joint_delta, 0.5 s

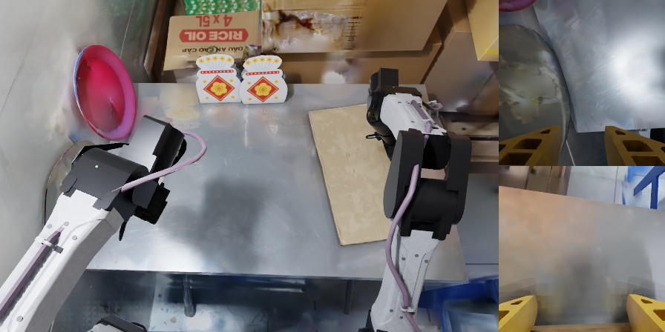R joints -6 132 99 -48 34 72, 453 -370 14, 6 -56 -83, -99 -15 3, 61. L joints -23 74 71 -74 -26 5, 256 204 200, 36 33 -87, -33 -83 -45, 29. Camera -12 -27 825, 46 4 -89, 1 -100 -4

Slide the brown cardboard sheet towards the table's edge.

R581445412508460543499 L299430376551380417506
